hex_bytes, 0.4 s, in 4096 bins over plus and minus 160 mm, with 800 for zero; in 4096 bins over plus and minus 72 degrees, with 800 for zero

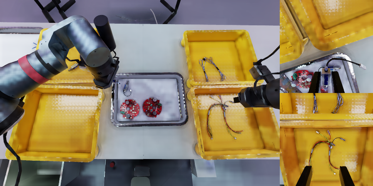R 394 461 111, -1 99 10, 100 1 2, 45. L -121 518 215, 4 100 -1, 34 0 94, 15. Camera 611, 1 96 29, 100 -1 0

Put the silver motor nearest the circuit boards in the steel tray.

8008008008008008000003238859C08108028EFFFF
